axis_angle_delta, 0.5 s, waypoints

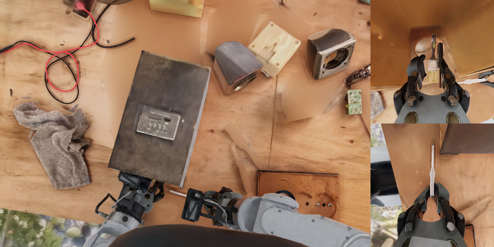R 203 -37 17, 6 52 -85, 99 -10 0, 9. L 271 103 75, 89 -24 -38, -26 -97 0, 35. Camera 207 21 1054, 17 3 -98, 16 -99 0

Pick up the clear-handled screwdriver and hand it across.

right position: -0.8 -1.6 4.8; rotation: 0.21 -0.02 0.98 6.2; gripper: 0.0
left position: -4.3 -0.4 1.5; rotation: -0.10 -0.33 -0.94 7.0; gripper: 3.6
